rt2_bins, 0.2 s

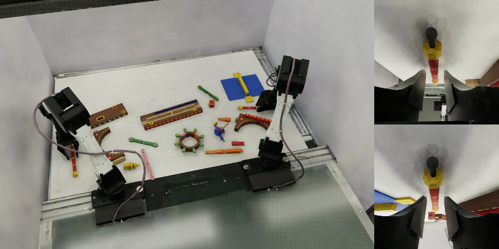R 310 -403 16, 6 25 -97, -97 24 0, 31. L 230 480 18, -24 -2 -97, 10 -100 0, 32. Camera -595 162 1148, 61 -14 -78, -22 -98 0

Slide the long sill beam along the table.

0 126 123 153 117 123 138 106 143 119 149 124 113 120 147
